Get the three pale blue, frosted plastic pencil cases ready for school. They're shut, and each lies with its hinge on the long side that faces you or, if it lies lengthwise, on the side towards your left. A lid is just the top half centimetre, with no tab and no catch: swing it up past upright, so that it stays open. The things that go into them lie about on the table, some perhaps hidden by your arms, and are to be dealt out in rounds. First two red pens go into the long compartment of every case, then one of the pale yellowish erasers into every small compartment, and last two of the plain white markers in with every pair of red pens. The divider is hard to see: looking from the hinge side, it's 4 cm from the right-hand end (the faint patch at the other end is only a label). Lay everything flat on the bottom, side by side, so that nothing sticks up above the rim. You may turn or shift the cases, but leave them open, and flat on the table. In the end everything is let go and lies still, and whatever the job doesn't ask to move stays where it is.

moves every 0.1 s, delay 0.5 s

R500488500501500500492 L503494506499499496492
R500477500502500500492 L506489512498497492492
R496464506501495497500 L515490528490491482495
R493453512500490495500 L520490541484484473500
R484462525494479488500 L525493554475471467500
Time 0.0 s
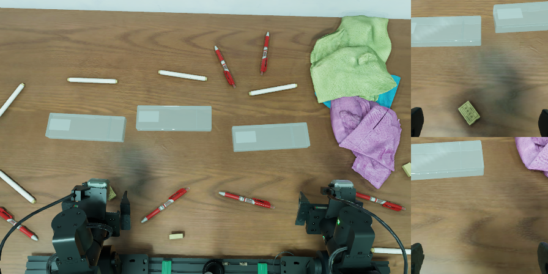C572 R573707283504564576600497497091 L446698282501561579600505495091

R476473535489468482500 L529496561470462464500
R468485543483457476500 L533494567470452466500
R464489548481451472500 L533492568471445470500
R462488553482446473500 L534492568472439477500
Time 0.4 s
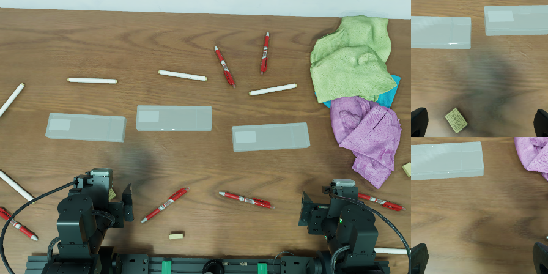C572 R573703283504567574600496498083 L451697288508566574600494495083

R462488554483444474500 L534491570473436482500
R463489553483443478500 L533493569477435489500
R462489554483442481500 L532495566479435494500
R464491554485444486500 L526503554485445499500
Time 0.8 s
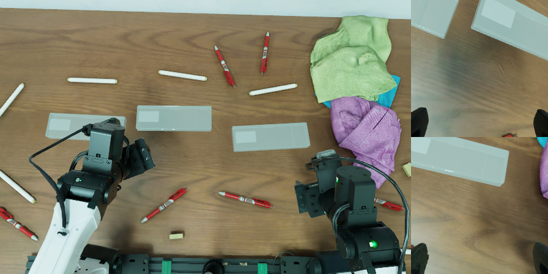C572 R565699294495584554590481538083 L463700309511591541586471543083

R464495552485446489500 L521512545490454502500
R471504542489456494500 L510525523494469503500
R476514534493465497500 L505535510497481503500
R487526516495478499500 L501528502498490502500
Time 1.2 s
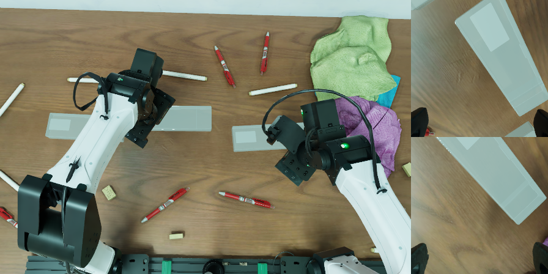C572 R555699310495597522550483585083 L474699329504599510541489591083

R492534506497486500500 L499522496497495503500
R495527501499492501500 L499517496497497503500
R496521497498495501500 L499514497498498502500
R496513498498497501500 L498513498
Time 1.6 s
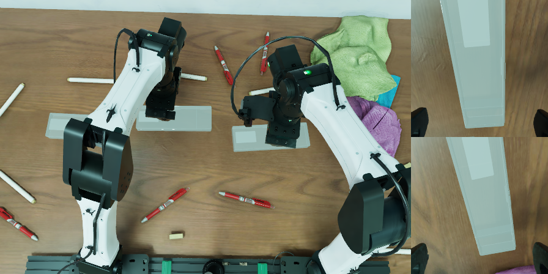C572 R546702324499600502506498600083 L480705340501600502506498600083

R495510500 L496513498497499501500
R497509500499499500500 L496511498
R498509500499500499500 L497511498
R498508500 L499510498
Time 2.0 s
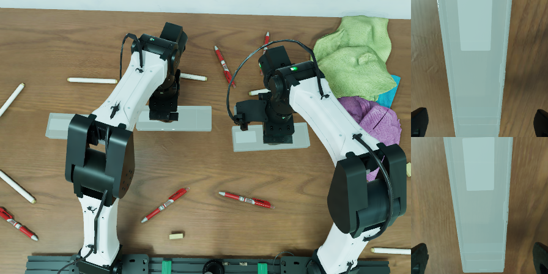C572 R546709325500600500496500600083 L479709340501600501502499600083

R498508501 L499510498
R498507501 L499510498
R498507501 L499510498
R498507501 L499509498
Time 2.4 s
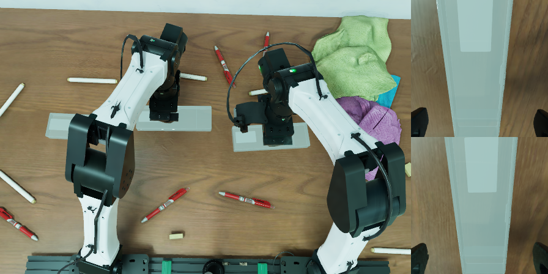C572 R546710325500600499495500600083 L479709340501600501501499600083

R498507501 L499508498
R498507501 L499506498
R498507501 L499506498
R498507501 L499506498
R498505500 L499506499
R499503500 L499506499
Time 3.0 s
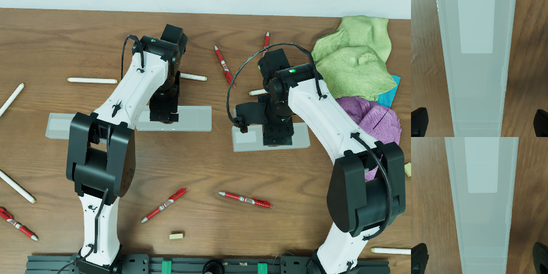C572 R546711325500600499495501600083 L479710340500600500501500600083

L499505499
L499504499
L499504499
L499504499
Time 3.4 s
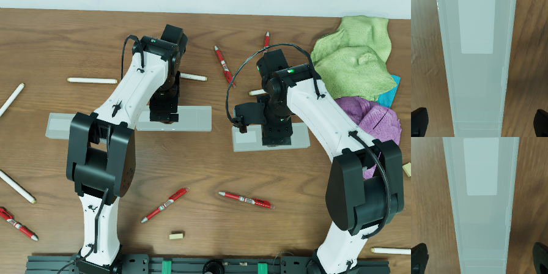C572 R545712325500600499495501600083 L479711340500600500501500600083

L499504499
L499504499
L499504499
L499504499
L499503499
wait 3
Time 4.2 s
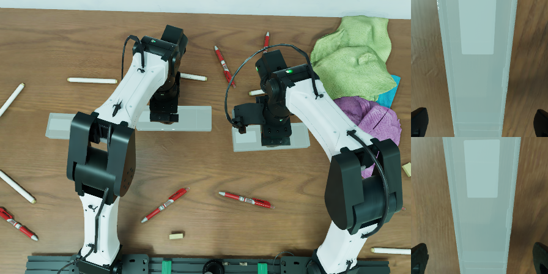C572 R545712325500600499495501600083 L479711339500600499501501600083

hold
R501506501 L498505500
R502512502 L496511500
R503525502499499500500 L494522499
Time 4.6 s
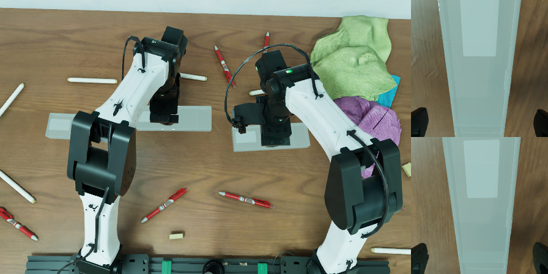C572 R545712325500600499495501600083 L479712339500600499501501600083

R503534502 L493531499
R503528500 L494527498
R504517498 L495518497
R503506500 L497507499
R502503502 L498504501
R501503500 L498503501
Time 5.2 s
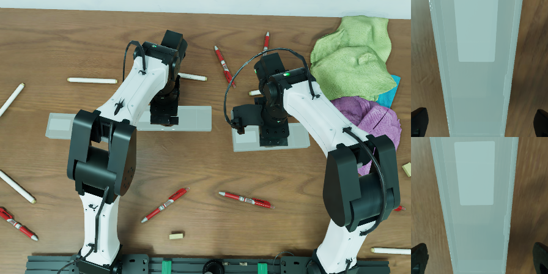C572 R544718326500600500495500600083 L479717340500600500501500600083

R500503500 L498503501
R501502500 L498502500
L498501500
L498501500
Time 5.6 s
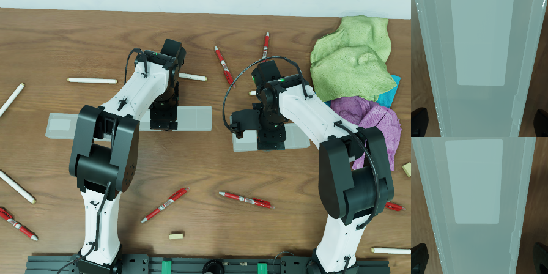C572 R545724326500600499495501600083 L478723339500600499500501600083

L498500501
L498500501
L498500501
L498500501
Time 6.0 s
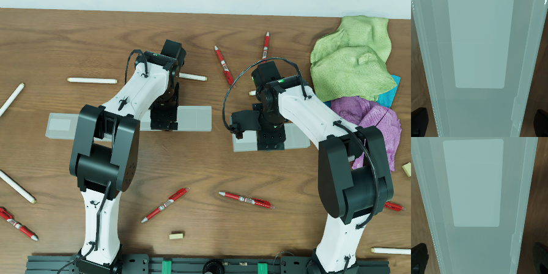C572 R545725326500600498495502600083 L478724339500600499501501600083

L498500501
L498500501
hold
hold
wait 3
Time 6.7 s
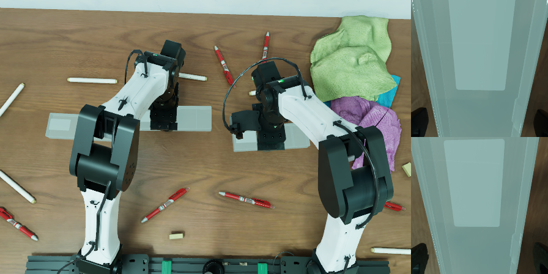C572 R545725326500600498494502600083 L478724339500600499500501600083

R500500500501499500495 L500499500500500500495
R500500500500499500495 L500499500500500500495
R500500499500500500495 L500499501500500500495
R500499500500500500495 L500499501501500500495
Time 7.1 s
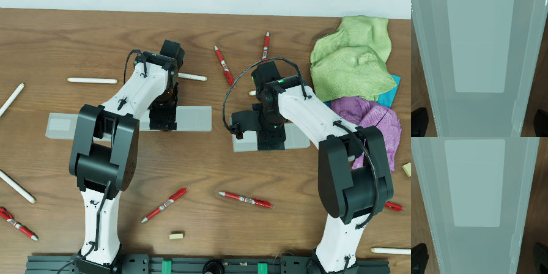C572 R545725326500600498494502600083 L477724339500600499501501600083

R500499499500500500495 L500499501501500500495
R500499500500500500495 L500499500500500500495
R501499500500500500495 L500499500500500500495
R501499500500500500495 L500499500500500500495
R500499500500500500495 L500499501501500500495
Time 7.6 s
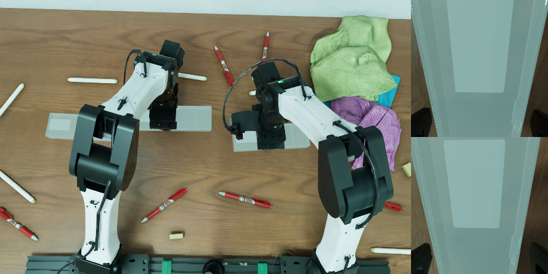C572 R544726326500600499493501600075 L477724339500600499501501600076

R500499499500500500495 L500499501501500500495
R500499500500500500495 L500499500500500500495
R500499500500500500495 L500499500500500500495
R500499500500500500509 L500499500500500500495
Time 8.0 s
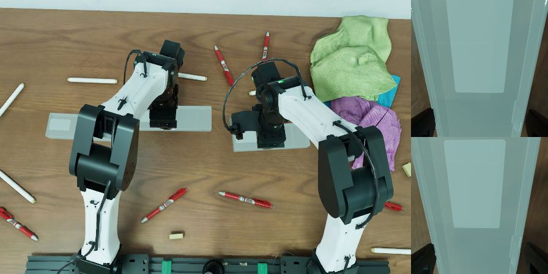C572 R544726326500600499493501600069 L477724339500600499501501600070

L500499501501500500509
hold
hold
hold
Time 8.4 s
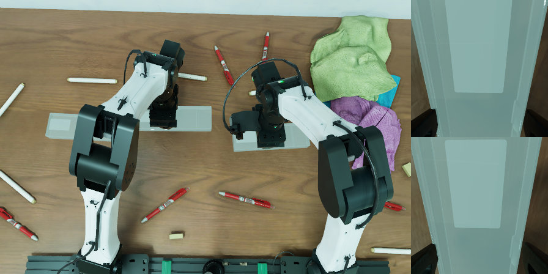C572 R544726326500600499493501600066 L477724339500600499501501600067

R500491502505501501500 L503490501506501500500
R501484504510501501500 L506480502511501499500
R502481503518501501500 L505478502518501500500
R503479502523502501500 L502476500523500501500
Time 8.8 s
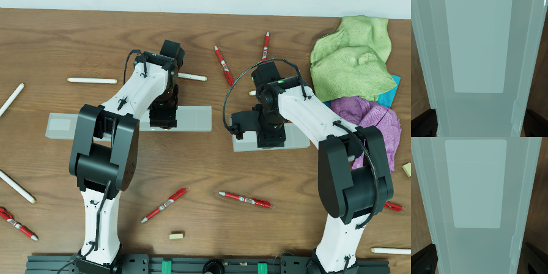C572 R544726326500600499493501600067 L477724339500600499501501600067

R503477499527503501500 L502474496527499501500
R501476496529503502500 L502473493528498501500
R501475495530503502500 L501474491529497500500
R502476494530504502500 L500475491530497500500
R503480494530503502500 L499479489529498501500
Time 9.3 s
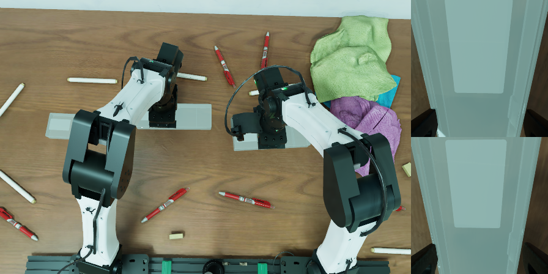C572 R545724327498599513493486599067 L477723340501599515502485599067

R504483493530502501500 L499481489529499502500
R505485491530503501500 L499484489529498502500
R505486490529503501500 L498485488529497502500
R507493489525504500500 L496494487524497503500
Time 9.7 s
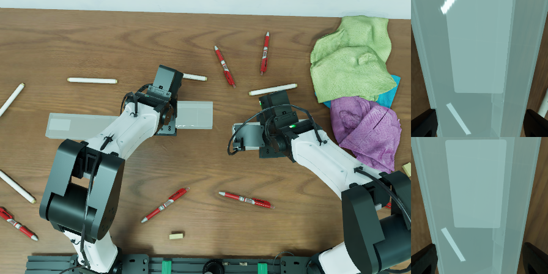C572 R545720326496589545493454589067 L478718339503588547501453588067

R508501489521504499500 L495503486520498505500
R508502491517504498500 L495503488517498506500
R508505491513503496500 L496506488513499506500
R505502494508502497500 L495505492507499504500
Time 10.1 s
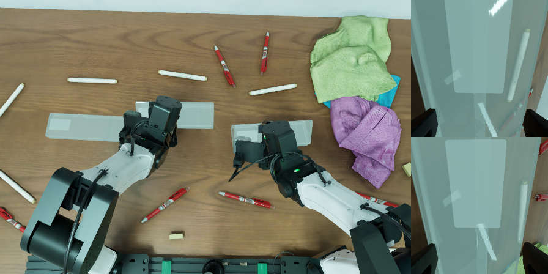C572 R544716324492567574495426567067 L479715337505566575500425567067

R503500497503501499500 L495502496502499502500
R501498499 L498500499
R501496500 L500497500
R501497500 L501497499
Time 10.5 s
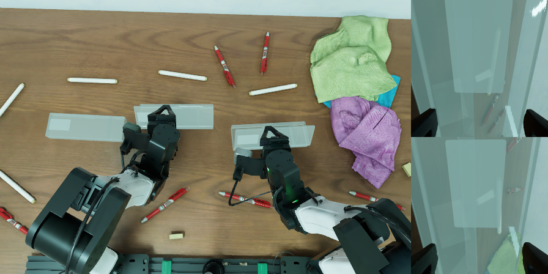C572 R545716321493548588497412548067 L478715334503547588499412547067

R500496500 L502497499
R501497500 L502497499
R501496500 L502497499
R501497500 L501497499
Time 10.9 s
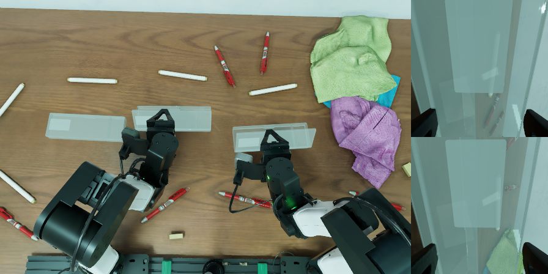C572 R545717320494546588496411546067 L477716333502546589500411546067

R500496500 L501497499
R500496500 L502497499
R500496500 L502497499
R501496500 L501497499
R501496500 L501497499
R501496500 L502497499
R501496500 L502497499
R500496500 L502497499
R501497500 L501497499
R501497500 L501497499
R500497500 L501497500
R500497501 L501497500
R500496501 L501497500
R500496501 L501497500
R500496501 L501497500
R500496501 L500497500
R500496501 L500497500
R500497501 L500497500
R500497501 L500497500
R500497500 L500498500
R499497500501500500516 L500497500501500500516
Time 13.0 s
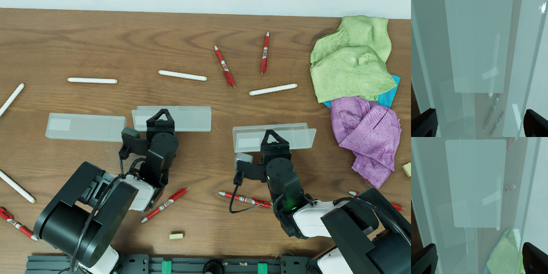C572 R545717320494546588496411546067 L477716333502546589501411546067

R499497501501500500516 L500498500501500500516
R499497501501500500508 L500498500501500500508
R499498501 L501498500
R498498501 L501498500
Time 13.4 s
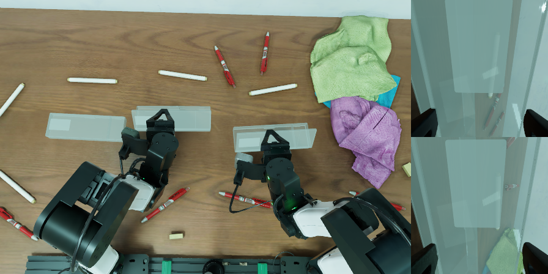C572 R546717320494546589496411546067 L477716333502546589501411546067

R498498501 L501498500
R498494498500500502500 L504493496500501499500
R498491495 L507488493500501498500
R496480501493500504500 L508477499493501496500
